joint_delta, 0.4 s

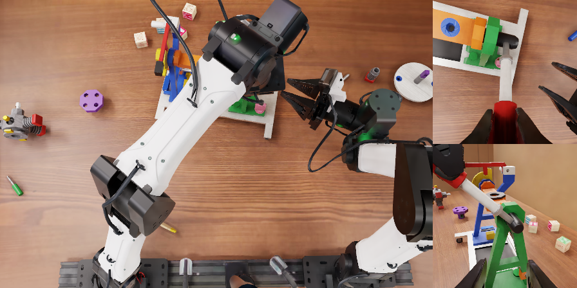R joints -4 105 33 69 -65 -3, 380 -120 176, 48 88 -1, 88 -48 1, 31. L joints -42 120 132 -81 -5 -43, 362 -44 244, 32 -17 -93, 0 -98 18, 17. Camera 37 35 886, 30 0 -95, -1 -100 -1

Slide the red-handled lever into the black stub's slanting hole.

R500500500500500500499 L503470428560493507486
